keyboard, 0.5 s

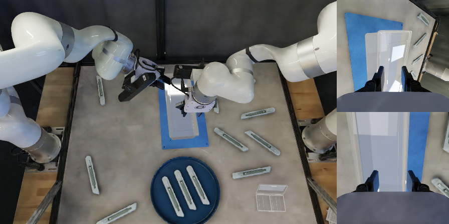R 80 868 413, -17 98 7, 98 16 8, 49. L -21 864 539, 73 68 -4, 68 -72 15, 31. Camera 978, -1 90 43, 100 1 0

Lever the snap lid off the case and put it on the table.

R> a1 f1 s29 i1 j5 L> d7 f1 w29 k2 e1 j9 x1
